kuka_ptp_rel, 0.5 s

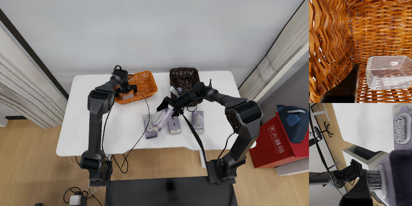R joints 19 103 -61 64 62 -13, 252 -12 222, -20 77 -60, -15 -63 -76, 66. L joints -12 137 -103 1 56 -29, 467 210 56, 5 -2 -100, 28 -96 3, 91. Camera -148 47 1014, 50 -2 -87, -1 -100 1

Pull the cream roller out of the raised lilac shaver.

R: GRIP(24.6)
L: PTP_REL {A1 0.24, A2 -11.82, A3 7.54, A4 -2.07, A5 0.05, A6 3.68}
L: GRIP(91.4)
